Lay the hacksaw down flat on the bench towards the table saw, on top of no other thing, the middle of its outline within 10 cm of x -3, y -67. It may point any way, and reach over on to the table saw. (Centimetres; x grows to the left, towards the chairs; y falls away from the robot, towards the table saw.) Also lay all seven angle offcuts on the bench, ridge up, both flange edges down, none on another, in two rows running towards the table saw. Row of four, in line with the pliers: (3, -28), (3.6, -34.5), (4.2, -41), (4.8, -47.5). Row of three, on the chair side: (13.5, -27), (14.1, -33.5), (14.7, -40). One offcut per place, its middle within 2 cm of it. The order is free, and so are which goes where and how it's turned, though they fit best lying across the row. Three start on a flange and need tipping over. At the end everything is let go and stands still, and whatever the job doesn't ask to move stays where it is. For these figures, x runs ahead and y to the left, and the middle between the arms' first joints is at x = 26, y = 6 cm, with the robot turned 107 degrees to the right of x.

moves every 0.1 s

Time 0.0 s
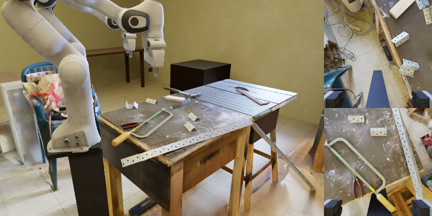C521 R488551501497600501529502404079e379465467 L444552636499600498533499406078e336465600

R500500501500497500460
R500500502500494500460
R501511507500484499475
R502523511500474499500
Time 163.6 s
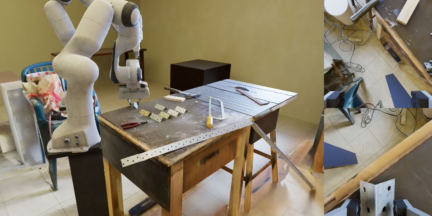C521 R454624599500600499600500508037e448486525 L455556663501600500505500400077e356459613

R500502500501501500492
R500503500500500501505
R500503500
R501502500
R501502501
R501510501
R501514501
R501518501
R501522501
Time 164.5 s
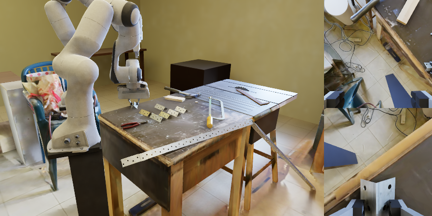C521 R454624598500600499600500507027e448486525 L455556663501600500505500400077e356459613

R502523502
R502522501501499500500
R507523501501495500500
R511523500500492501500
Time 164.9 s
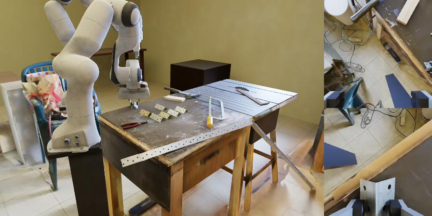C521 R455624599501600500600499509027e449486525 L455556663501600500505500400077e356459613

R518523500500488501500
R524523500499484501500
R530523501499482502500
R532523502499481502500
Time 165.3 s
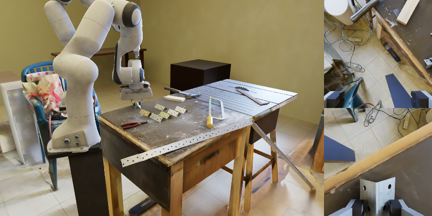C521 R459624598502600501598498521028e450486524 L455556663501600500505500400077e356459613

R531523501499480502500
R532525501499474502500e531526500
R538525497499470502500e535527496
R536526494499474503500
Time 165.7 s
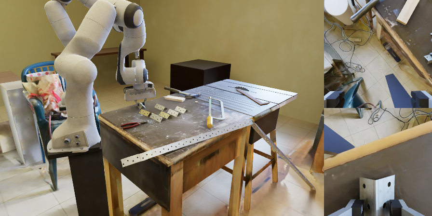C521 R465624597502600501593497536028e453487522 L455556663501600500505500400077e356459613

R529525489498474503500e531522493
R530525484498471503500e533522490
R530523481499477503500
R527524477498475503500e530518487
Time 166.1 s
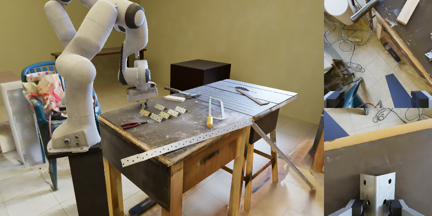C521 R470624594503600501586497550028e456487520 L455556663501600500505500400077e356459613

R532525471499475503500e532518484
R530525469499482504500
R523522471499486504500e526514485
R522523468499485504500
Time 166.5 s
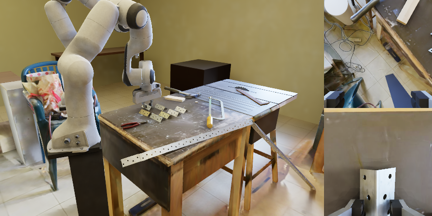C521 R478625589503600501577497564029e460487515 L455556663501600500505500400077e356459613

R521523468498490504500
R517522471498493504500
R515522473498494503500
R513520474498495503500
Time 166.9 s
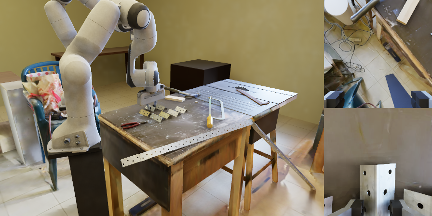C521 R484625583502600502573497568029e463487511 L455556663501600500505500400077e356459613

R510519475498496503500
R509518476497497503500
R508517476497497503500
R508515477497497503500
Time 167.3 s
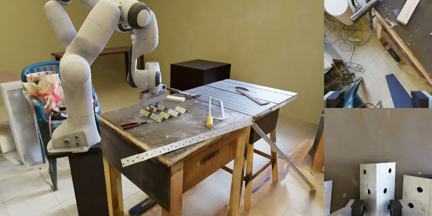C521 R487625580502600502572497569029e464487509 L455556663501600500505500400077e356459613

R507515478497498503500
R505513481497498503500
R505512482497498503500
R505512482497498503500
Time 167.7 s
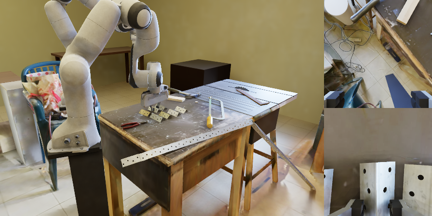C521 R489625578502600502572497570029e465487507 L455556663501600500505500400077e356459613

R504512483497498502500
R502511485498498502500
R501511487498498502500
R500511488498498502500
